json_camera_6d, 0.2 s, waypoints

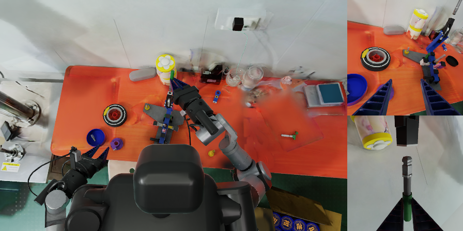R -4 -151 1003, -53 -67 51, -84 36 -39, 15. L -312 141 1036, 42 -68 60, 89 17 -42, 49. Camera 1244, 0 -31 -95
{"right": {"position": [-0.004, -0.151, 1.003], "rotation": [-0.078, 0.643, 0.762, -0.844, 0.364, -0.393], "gripper": 0.015}, "left": {"position": [-0.312, 0.141, 1.036], "rotation": [-0.185, -0.711, -0.678, 0.891, 0.171, -0.422], "gripper": 0.049}}

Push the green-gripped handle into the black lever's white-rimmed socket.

{"right": {"position": [-0.004, -0.148, 1.006], "rotation": [-0.077, 0.644, 0.761, -0.844, 0.364, -0.393], "gripper": 0.000}, "left": {"position": [-0.313, 0.141, 1.036], "rotation": [-0.189, -0.716, -0.672, 0.891, 0.163, -0.424], "gripper": 0.050}}
